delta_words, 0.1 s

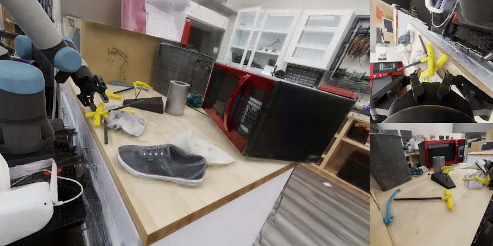R -278 261 664, 69 61 -38, -60 78 17, 60. Camera 307, 8 37 93, 98 -22 0

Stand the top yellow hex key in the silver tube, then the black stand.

R close 4
